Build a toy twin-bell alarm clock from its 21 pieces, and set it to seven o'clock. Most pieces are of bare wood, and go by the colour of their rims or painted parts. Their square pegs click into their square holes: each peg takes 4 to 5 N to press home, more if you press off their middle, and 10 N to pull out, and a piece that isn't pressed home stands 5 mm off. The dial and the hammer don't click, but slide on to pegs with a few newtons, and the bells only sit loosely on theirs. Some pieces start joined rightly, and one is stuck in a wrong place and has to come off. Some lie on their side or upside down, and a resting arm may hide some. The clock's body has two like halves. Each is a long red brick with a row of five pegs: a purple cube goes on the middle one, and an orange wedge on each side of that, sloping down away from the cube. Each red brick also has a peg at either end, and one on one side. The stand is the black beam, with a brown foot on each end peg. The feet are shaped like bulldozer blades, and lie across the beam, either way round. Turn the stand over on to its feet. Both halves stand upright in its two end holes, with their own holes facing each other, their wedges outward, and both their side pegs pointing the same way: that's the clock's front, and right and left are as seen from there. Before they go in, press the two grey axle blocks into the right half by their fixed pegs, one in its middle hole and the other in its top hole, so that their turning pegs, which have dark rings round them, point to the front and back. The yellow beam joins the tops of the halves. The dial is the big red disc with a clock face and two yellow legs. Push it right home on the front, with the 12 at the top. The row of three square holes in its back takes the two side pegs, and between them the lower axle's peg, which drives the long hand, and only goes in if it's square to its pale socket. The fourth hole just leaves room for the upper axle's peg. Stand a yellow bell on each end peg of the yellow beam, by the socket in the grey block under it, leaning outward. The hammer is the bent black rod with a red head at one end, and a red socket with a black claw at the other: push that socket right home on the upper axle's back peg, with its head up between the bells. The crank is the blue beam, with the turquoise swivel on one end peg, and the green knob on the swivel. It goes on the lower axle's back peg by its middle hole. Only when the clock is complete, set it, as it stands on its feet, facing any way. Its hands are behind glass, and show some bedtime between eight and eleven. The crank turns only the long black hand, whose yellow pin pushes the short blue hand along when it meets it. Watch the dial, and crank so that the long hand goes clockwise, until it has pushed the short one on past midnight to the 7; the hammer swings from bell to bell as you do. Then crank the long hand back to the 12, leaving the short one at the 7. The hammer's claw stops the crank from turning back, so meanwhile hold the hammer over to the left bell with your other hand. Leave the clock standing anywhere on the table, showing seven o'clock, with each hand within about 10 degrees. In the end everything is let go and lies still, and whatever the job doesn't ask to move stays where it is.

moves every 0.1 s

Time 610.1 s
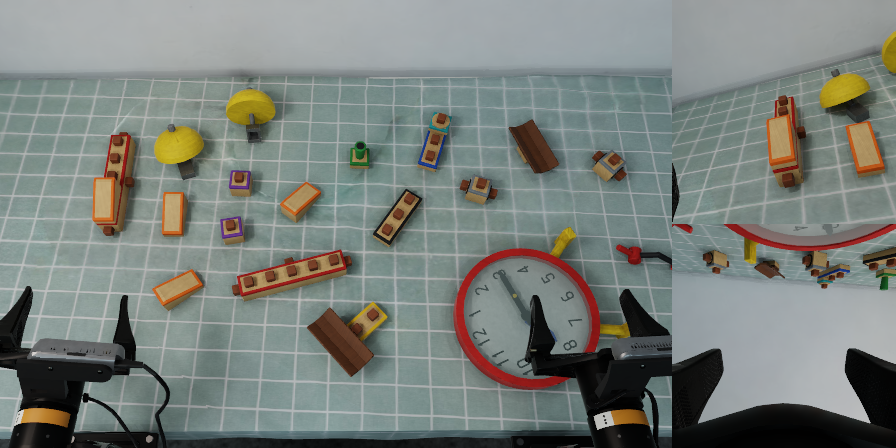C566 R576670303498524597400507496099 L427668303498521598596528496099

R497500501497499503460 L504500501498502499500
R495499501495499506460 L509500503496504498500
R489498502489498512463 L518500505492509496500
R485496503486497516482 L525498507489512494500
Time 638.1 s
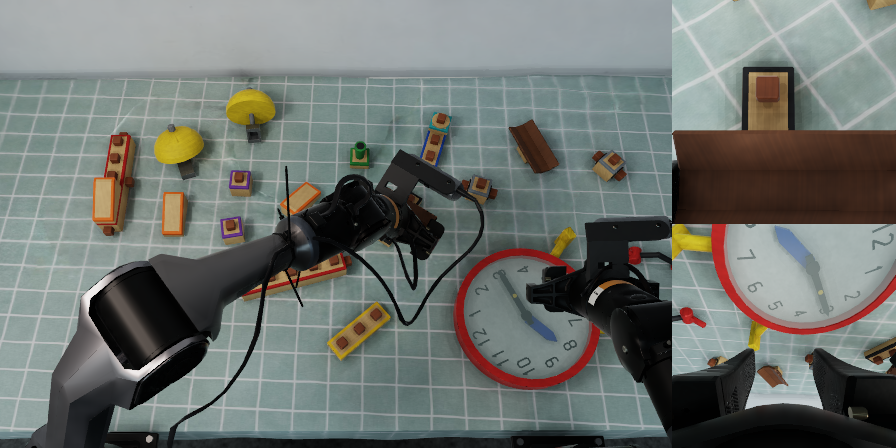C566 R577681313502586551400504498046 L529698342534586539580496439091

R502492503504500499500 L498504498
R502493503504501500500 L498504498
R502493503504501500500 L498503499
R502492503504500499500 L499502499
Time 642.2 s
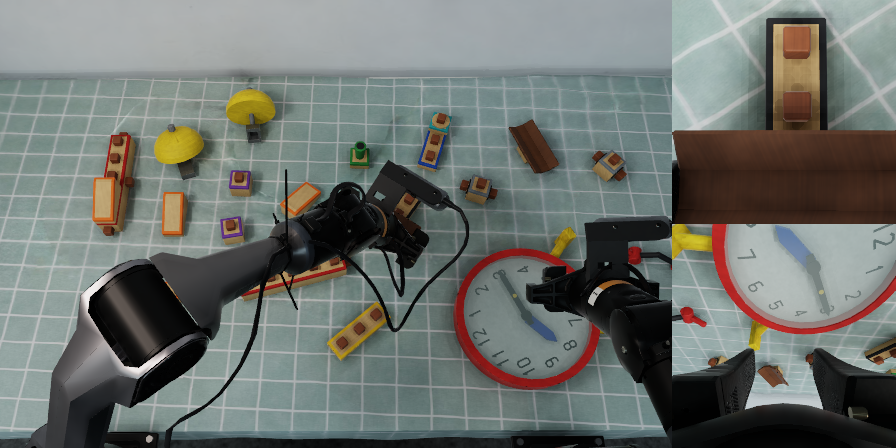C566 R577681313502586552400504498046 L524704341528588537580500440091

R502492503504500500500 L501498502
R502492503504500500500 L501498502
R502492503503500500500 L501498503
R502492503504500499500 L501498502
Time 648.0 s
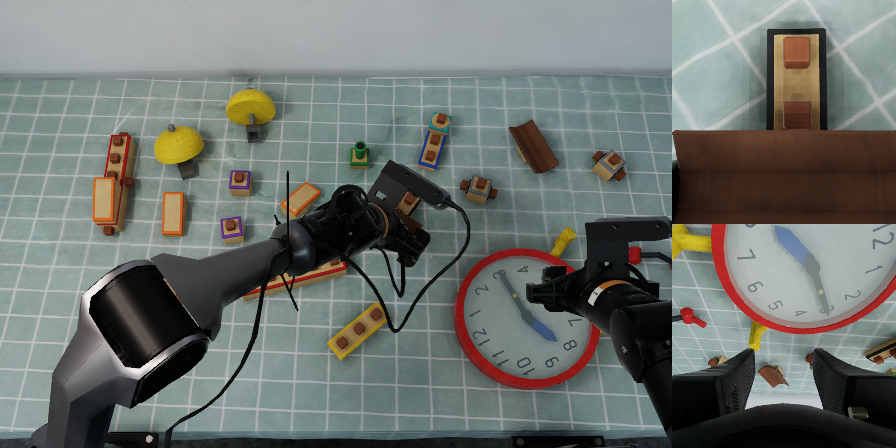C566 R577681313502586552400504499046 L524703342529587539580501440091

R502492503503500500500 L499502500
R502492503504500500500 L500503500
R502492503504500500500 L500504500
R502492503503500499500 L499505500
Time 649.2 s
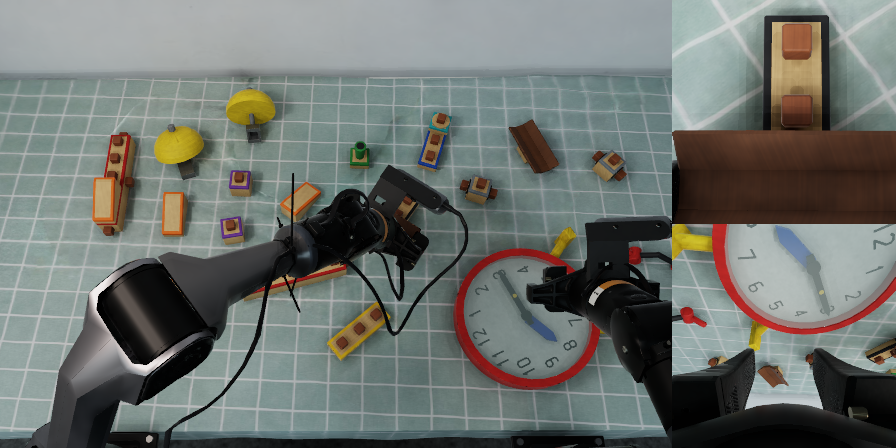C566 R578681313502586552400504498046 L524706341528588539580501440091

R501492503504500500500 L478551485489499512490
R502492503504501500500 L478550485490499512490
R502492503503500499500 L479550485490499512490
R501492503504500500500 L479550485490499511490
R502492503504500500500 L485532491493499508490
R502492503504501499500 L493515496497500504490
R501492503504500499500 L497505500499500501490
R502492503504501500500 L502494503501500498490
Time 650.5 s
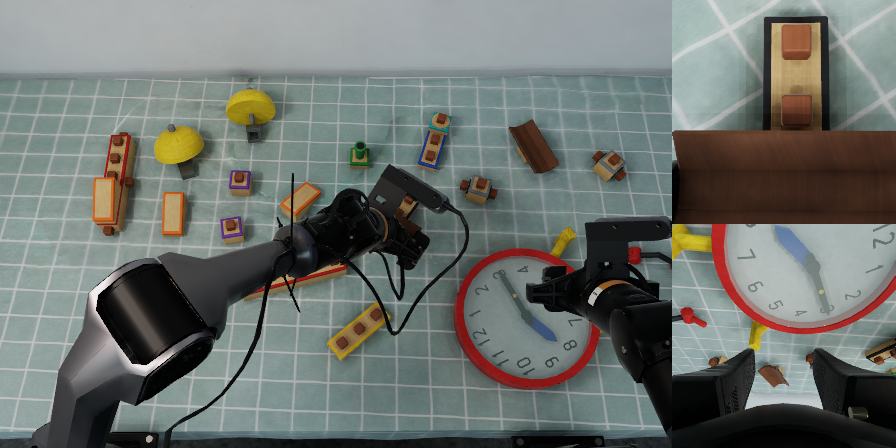C566 R578681313503586552400504499046 L524706342529587539580500440091

R501493503503500500500
R502492503504500500500
R502492503504500500500 L500498501
R502493503503500500500
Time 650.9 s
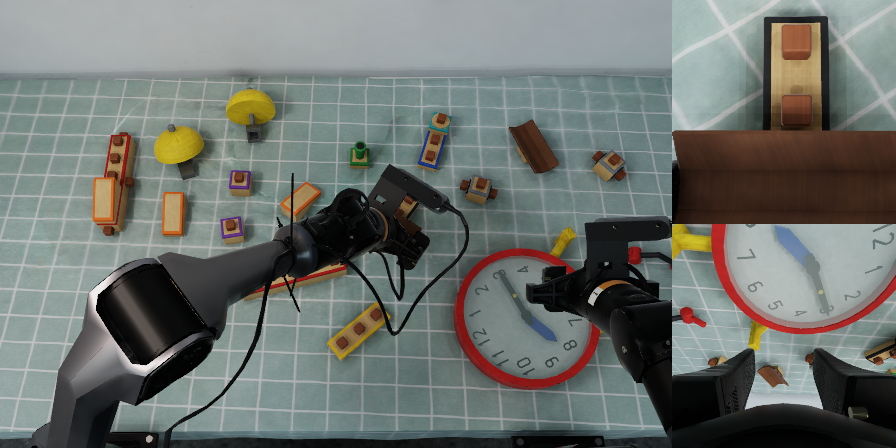C566 R577681313502586552400504498046 L524706342529587539580501440091

R502492503503500499500
R502492503504500499500
R502492503504501500500
R502492503504501500500
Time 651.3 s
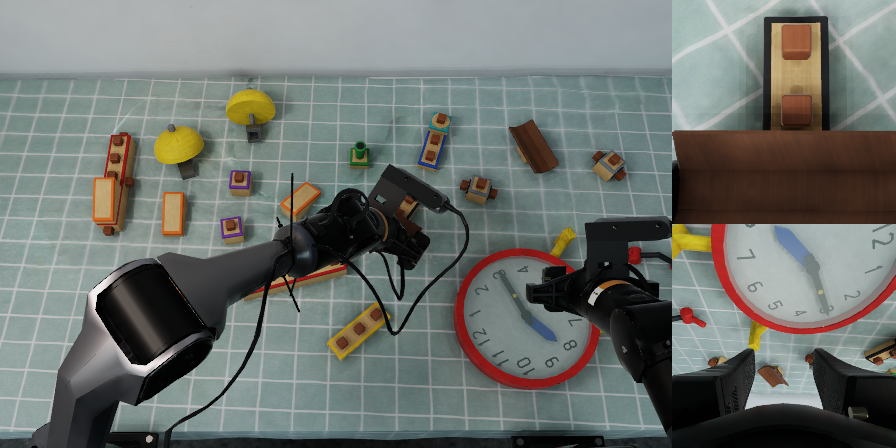C566 R577681313502586552400504498046 L524706342529587539580500440091

R502492503504500499500
R502492503503500499500
R502492503503500499500
R502492503504500499500
R503492503504500499500
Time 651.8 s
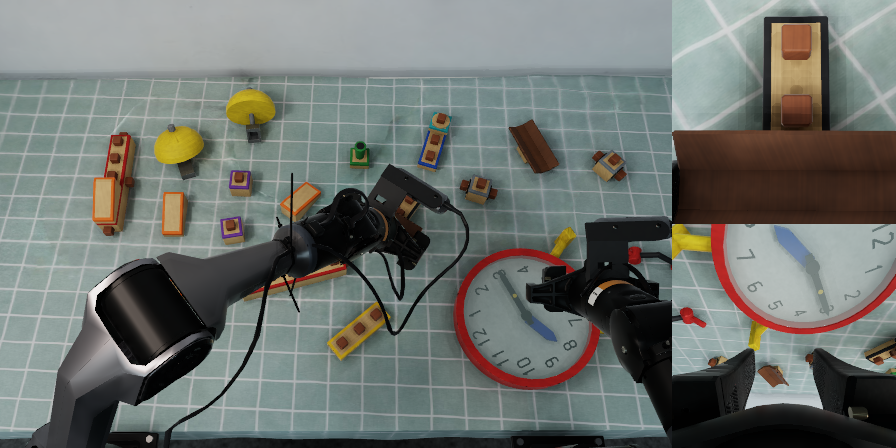C566 R577681313502586552400504499046 L524706342529587539580500440091

R503492503503500499500
R502493503503500500500
R502492503504500500500
R502492503504500500500
R502493503503500499500
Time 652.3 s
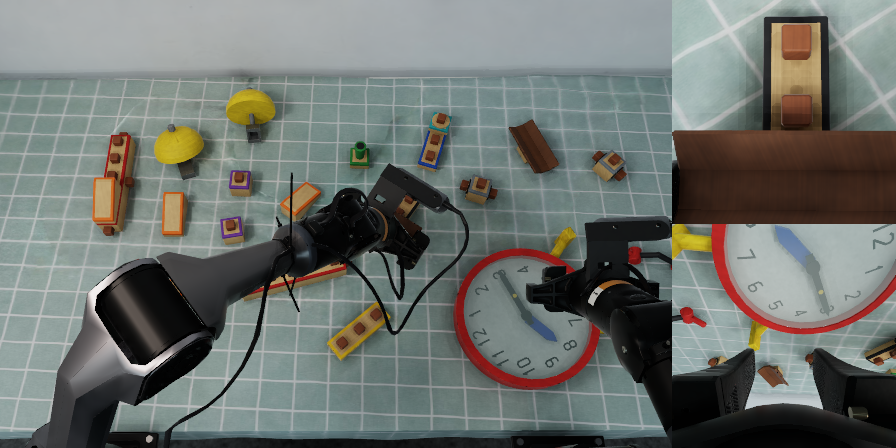C566 R577681313502586552400504498046 L524706342529587539580500440091

R502492503503500499500
R502492503504500500500
R502492503504500500500 L495511497498500503490
R502493503503500500500 L491522494495499506490
R502492503503500499500 L486532491493499508490
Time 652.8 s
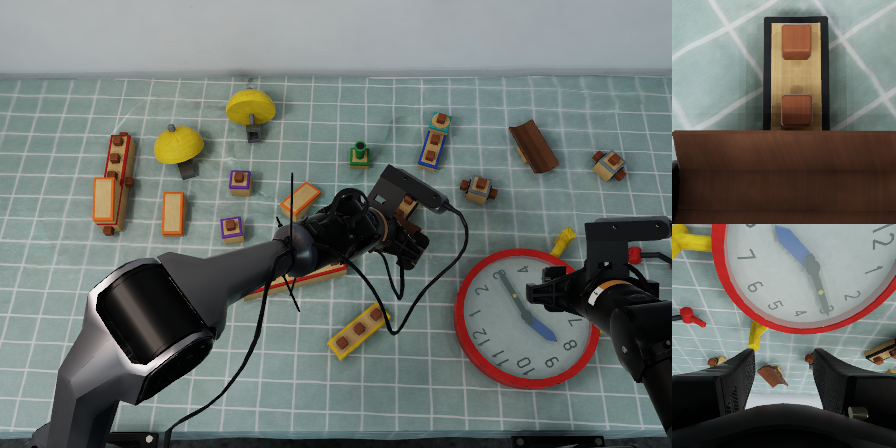C566 R577681313502586552400504498046 L524706342529588539580500440091

R502492503504500499500 L482541487491499510490
R502492503504501500500 L478550484490498513490
R502493503503501500500 L474560481487498515490
R502492503504500499500 L475558482488498514490
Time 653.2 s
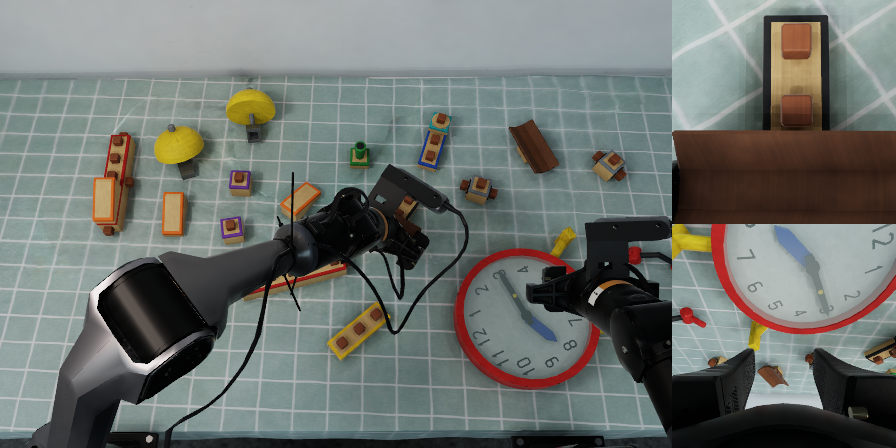C566 R577681313502586552400504498046 L524706342529588538580500440091

R502492503504500499500 L475557481489499514490
R502492503503500499500 L475557481488498514490
R502492503503500499500 L475557481488498514490
R502492503504500500500 L483537487493499509490
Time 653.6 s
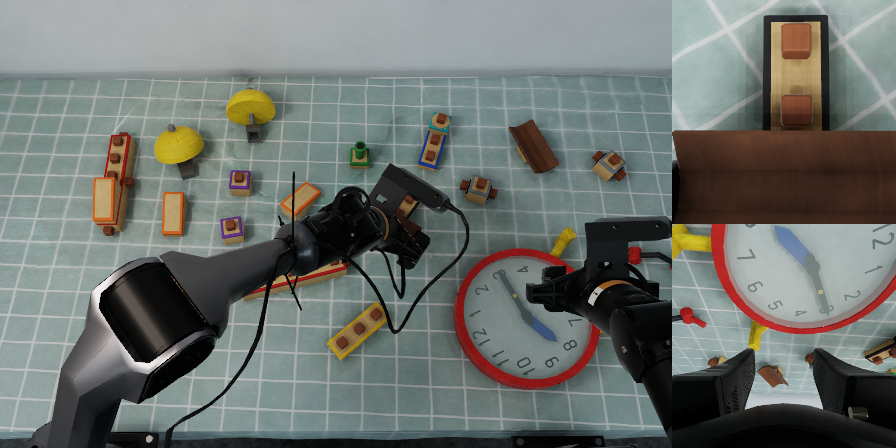C566 R577681313502586552400504498046 L524707342528588538580501440091

R503492503504500500500 L491517494497499504490
R502492503503500500500 L497505498499500501490
R502492503504500499500 L502493502502500499490
R502492503504501499500 L501494501
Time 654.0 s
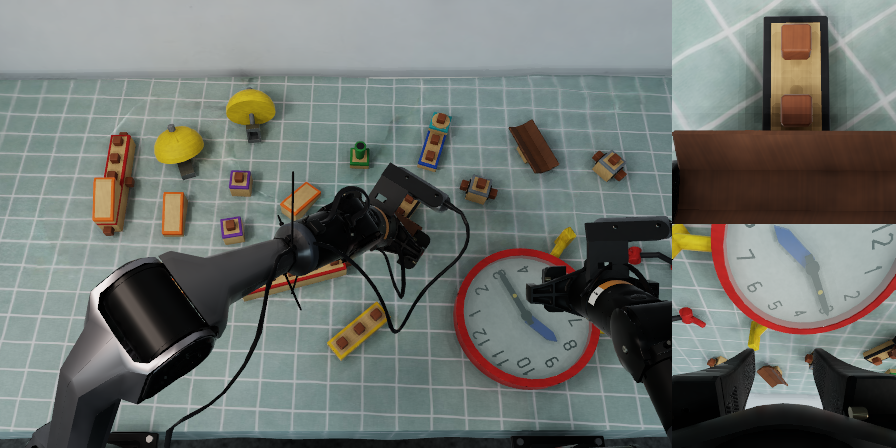C566 R577681313502586552400504498046 L525706342529588539580500440091

R502492503504501500500 L500497501
R502492503503501500500
R502492503503500499500
R502492503504500499500
R502493503504500500500
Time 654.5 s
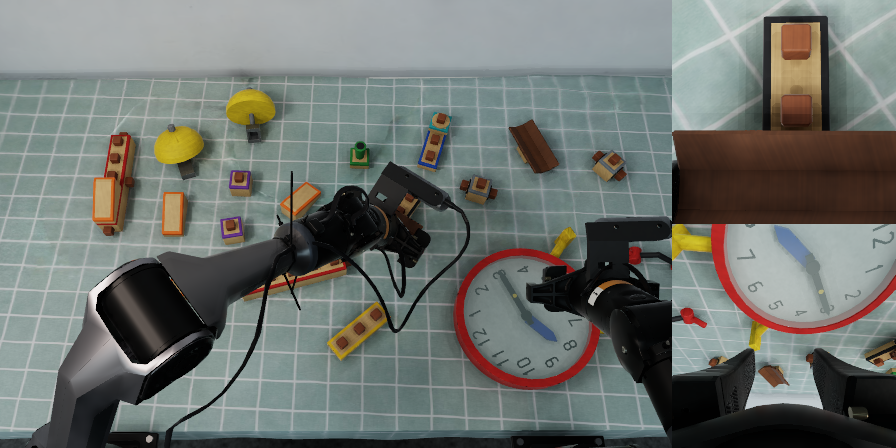C566 R578681313503586552400504499046 L525705342529587539580500440091

R502492503503500499500
R501492503503500499500
R501493503503500500500
R502493503503500500500
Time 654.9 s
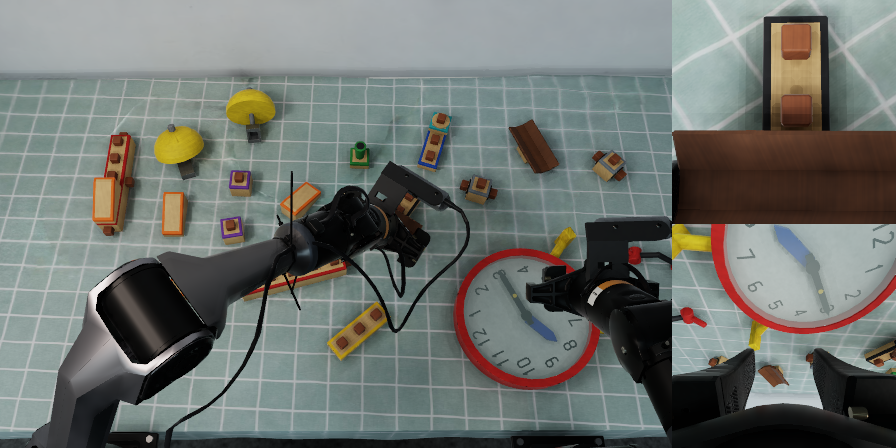C566 R577681313503586552400504499046 L524705342529587540580501440091

R502492503503500499500
R502492503503500499500
R502492503503500500500
R503493503503500500500
R502493503503500500500
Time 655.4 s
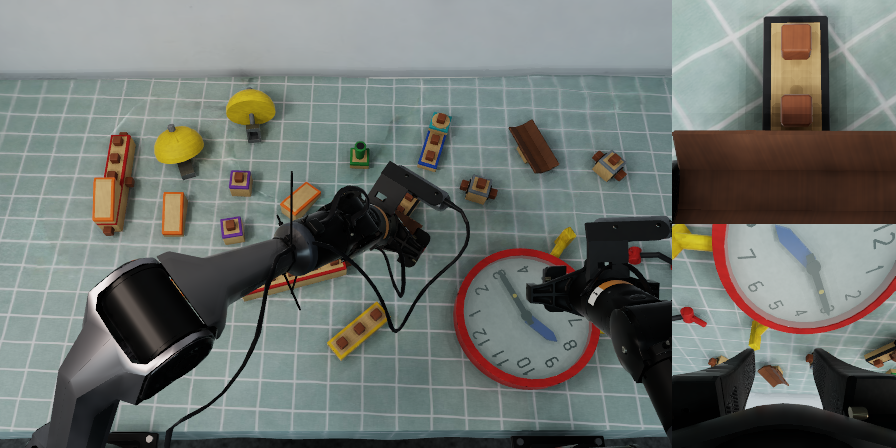C566 R577681313502586552400504498046 L524705342529587540580501440091

R502492503503500500500
R502492503504500499500
R502492503504500499500
R502492503503500500500
R502492503503500500500
R502492503504500500500
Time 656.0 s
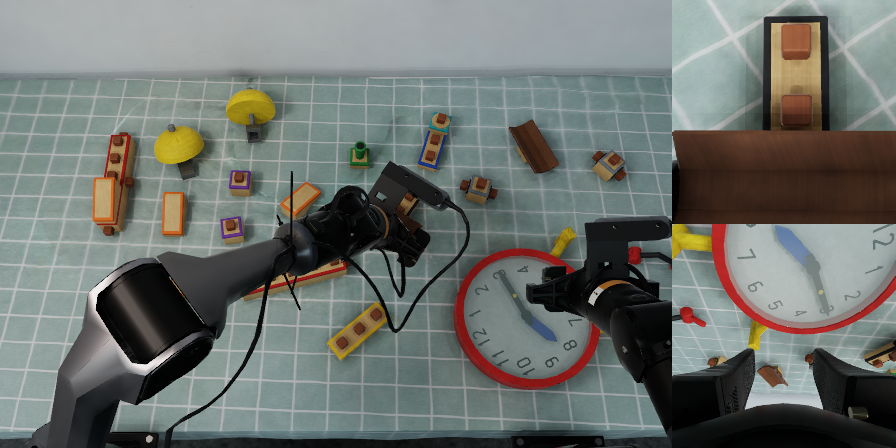C566 R577681313502586552400504498046 L524705342529587540580501440091

R502492503504501499500
R502492503504501499500
R502492503503501500500
R502493503503500500500
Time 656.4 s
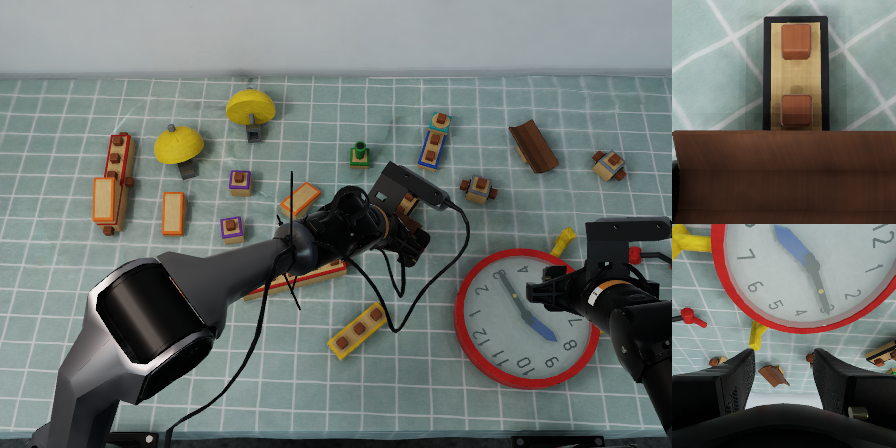C566 R578681313503586552400504499046 L524705342529587540580501440091

R502493503503500499500
R502492503503500499500 L500501499499500500514
R502492503503500500500 L500501499499500500508
R502493503503500500500 L497494497499499500507
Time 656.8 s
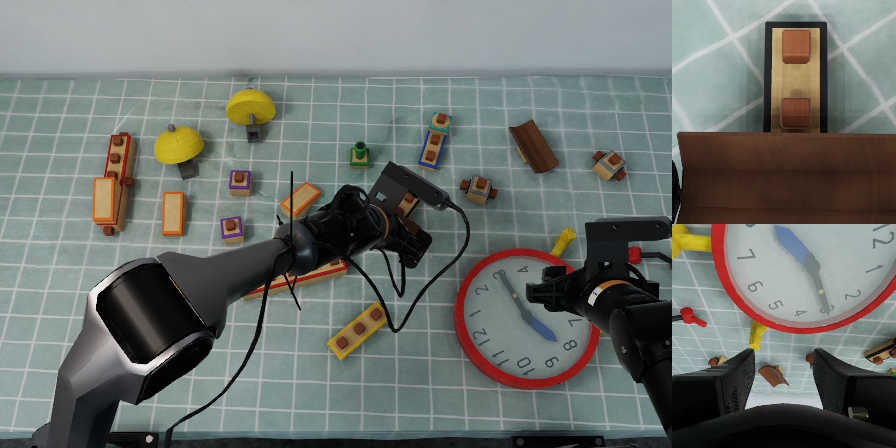C566 R577681313503586552400504499046 L524705342529587540580501440098

R501492503504500500500 L493488494
R502492503503500500500 L478484495497494501500
R502493503503500500500 L464484497495489502500
R502493503503500499500 L443488500492481503500
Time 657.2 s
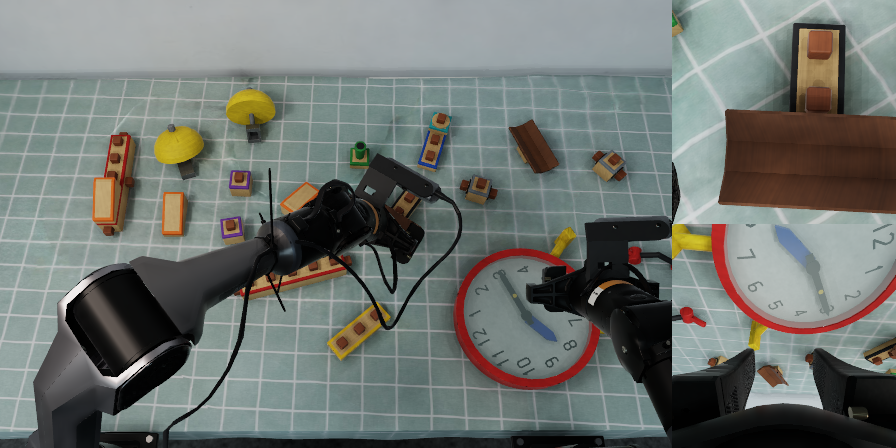C566 R577681313502586552400504498046 L518698342527587541584500445098

R502492503504500499500 L429491503489475503500
R502492503504501500500 L422494500488471503500
R502493503503501500500 L420496497488470503500
R502492503503500500500 L421498491488469502500
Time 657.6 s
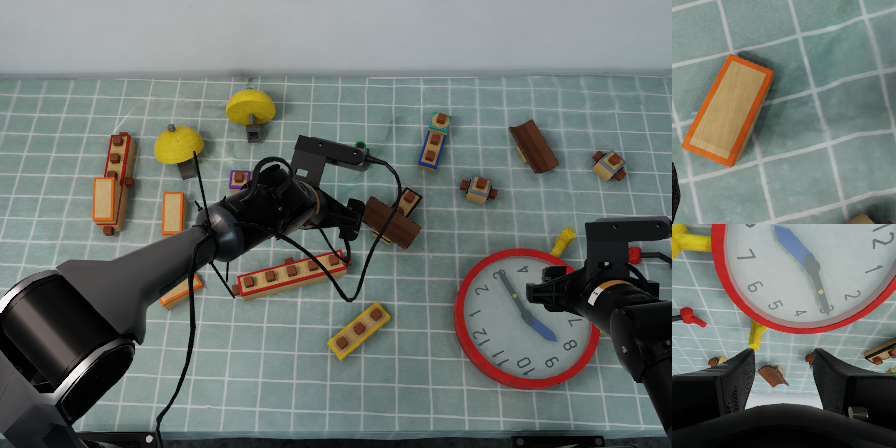C566 R577681313502586552400504498046 L494694344512592538596498473098

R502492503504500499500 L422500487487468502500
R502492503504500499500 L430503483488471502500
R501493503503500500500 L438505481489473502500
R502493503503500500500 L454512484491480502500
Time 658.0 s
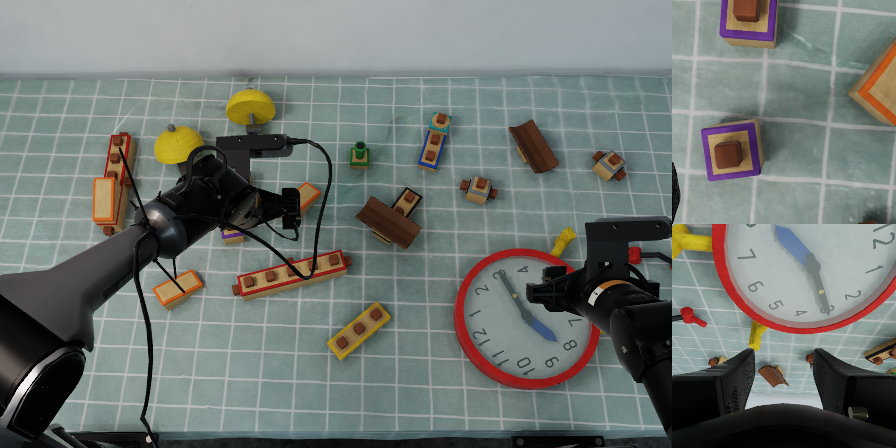C566 R578681313502586552400504498046 L471693341500595531600499504098

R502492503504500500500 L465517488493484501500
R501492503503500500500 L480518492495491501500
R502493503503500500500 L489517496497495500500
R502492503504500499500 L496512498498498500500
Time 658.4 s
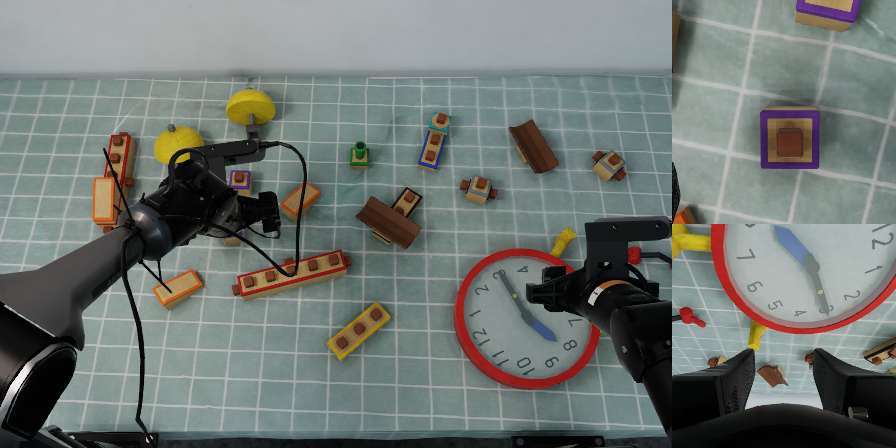C566 R577681313502586552400504498046 L465697339496596528599499514098

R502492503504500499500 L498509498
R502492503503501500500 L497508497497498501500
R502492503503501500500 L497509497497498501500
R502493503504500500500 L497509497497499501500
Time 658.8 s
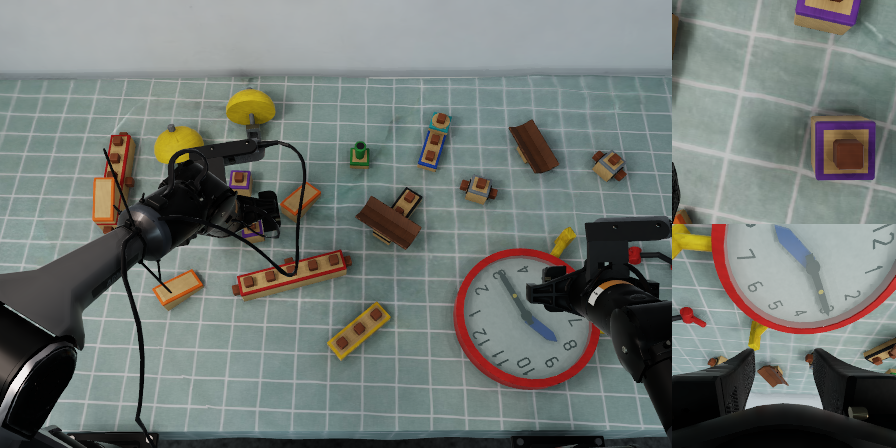C566 R577681313502586552400504498046 L465697340497596528599499515098

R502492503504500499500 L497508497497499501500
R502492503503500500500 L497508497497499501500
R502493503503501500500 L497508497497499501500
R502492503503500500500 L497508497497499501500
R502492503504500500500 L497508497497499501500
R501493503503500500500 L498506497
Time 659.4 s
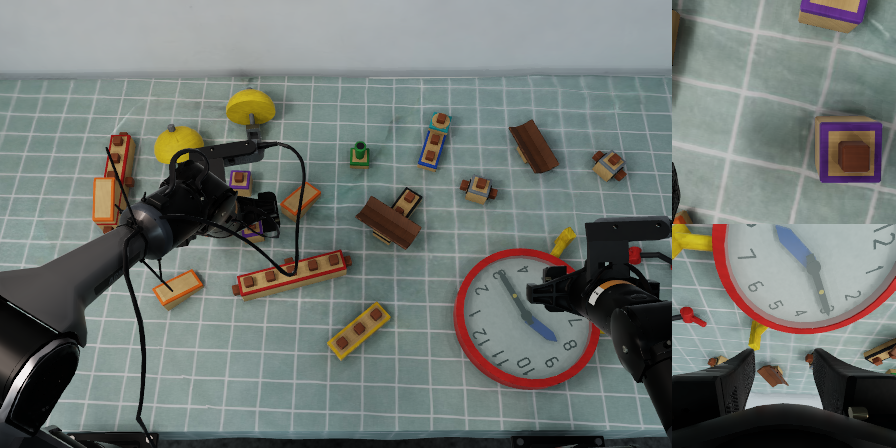C566 R577681313502586552400504498046 L464698340496596527599500516098

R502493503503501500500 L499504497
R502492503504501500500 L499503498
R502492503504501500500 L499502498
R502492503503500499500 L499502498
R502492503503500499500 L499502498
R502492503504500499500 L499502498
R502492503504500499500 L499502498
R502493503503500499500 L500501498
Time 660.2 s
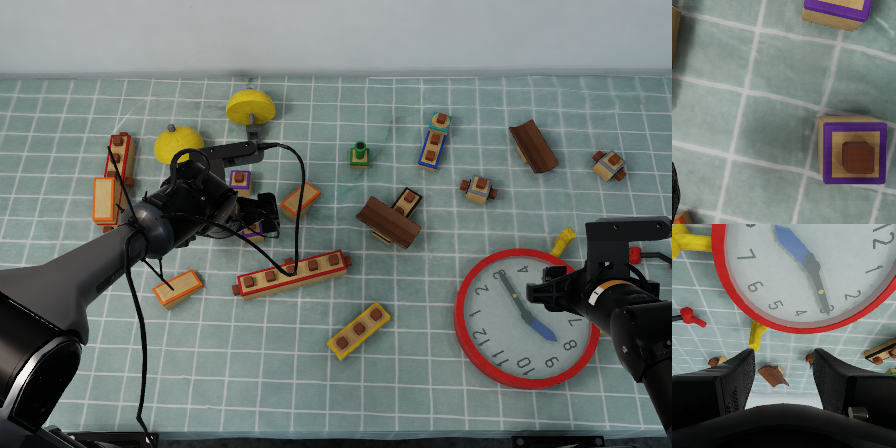C566 R578681313502586552400504498046 L464699339496596527599500516098

R502492503503500499500 L500501498
R502492503503501500500
R502493503503501500500
R503493503503500499500
R502492503504500499500
R502492503503500499500
R502493503503500500500 L505501499499500500460
R502492503504500499500 L510501500499500500460
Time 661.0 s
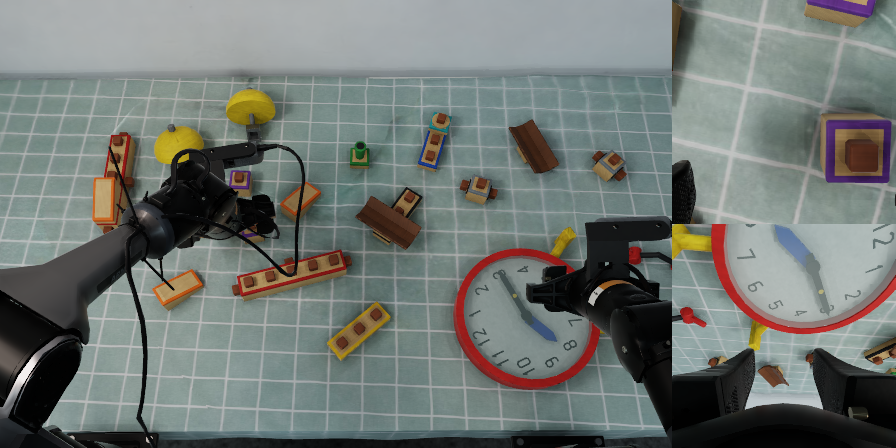C566 R578681313502586552400504498046 L464700339495597525599501516075

R501492503503500499500 L517500501500499500471
R502492503503500500500 L523498503501499499490
R502493503503500500500 L521496504
R502493503503500500500 L516496504
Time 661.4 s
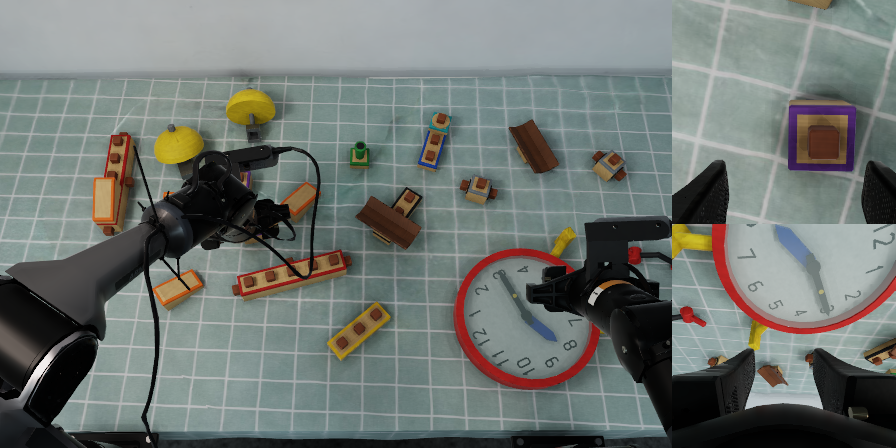C566 R577681313502586552400504498046 L470701338495597524598500518056

R502492503504501500500 L509496504
R502492503503501499500 L506496505
R502493503503501500500 L504495505
R503492503503500499500 L504495505
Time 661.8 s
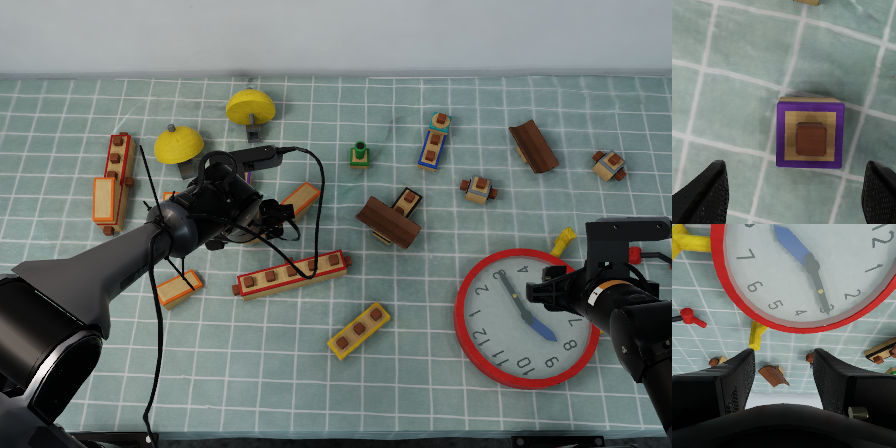C566 R577681313502586552400503499046 L471701338495597524598500518056

R502492503503500499500 L503495505
R502493503503500499500 L504495505
R502493502503500499500 L503495505
R502493502503500499500 L503495505
R502493503503500499500 L503495505
R502493503503500499500 L503495505
R503492502503500499500 L503495505
R503492503503500500500 L503496504
